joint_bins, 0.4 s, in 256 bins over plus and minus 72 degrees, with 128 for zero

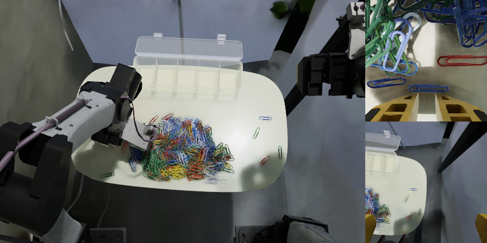R joints -12 76 99 -84 -5 -12, 275 -269 326, 49 0 -87, 3 -100 2, 94. L joints -20 100 52 -42 -10 88, 271 167 9, 6 18 -98, -95 31 -1, 14. Camera 9 -5 878, 31 0 -95, -1 -100 0

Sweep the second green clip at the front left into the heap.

128 128 128 128 128 128 255 124 130 129 127 129 125 37
